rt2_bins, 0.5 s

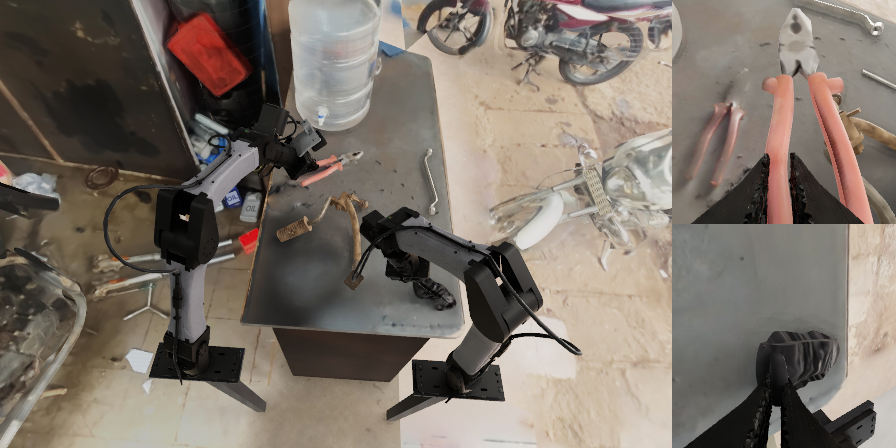R 226 -211 72, 7 -45 -89, -17 -89 43, 8. L 494 73 162, 38 -60 -71, -85 -53 0, 15. Camera -162 -9 922, 53 1 -85, 6 -100 2

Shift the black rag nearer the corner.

0 125 133 111 129 123 128 255 128 128 128 128 128 128 255
